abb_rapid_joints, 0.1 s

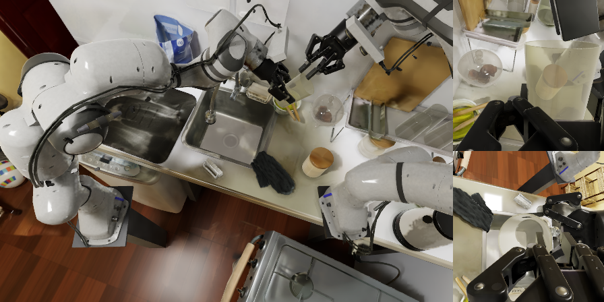R joints 20 -33 -10 -136 38 90 20, 293 -255 439, -31 64 -70, 34 76 55, 29. L joints -76 18 18 -100 -67 134 -102, 280 -231 353, -27 -73 -62, -96 20 18, 70. Camera -245 -2 1070, 41 -1 -91, -2 -100 0
T_ROB_R: MoveAbsJ [20.5,-33.0,-10.4,-135.8,38.1,90.5,20.3], vmax, fine, tool0;
T_ROB_R: g_MoveTo 28.9;
T_ROB_L: MoveAbsJ [-76.4,17.5,17.9,-100.2,-67.2,134.1,-102.3], vmax, fine, tool0;
T_ROB_L: g_MoveTo 69.8;

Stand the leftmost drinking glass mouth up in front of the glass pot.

T_ROB_R: MoveAbsJ [20.9,-33.1,-8.8,-138.0,38.9,94.0,19.9], vmax, fine, tool0;
T_ROB_R: g_MoveTo 29.1;
T_ROB_L: g_MoveTo 28.9;
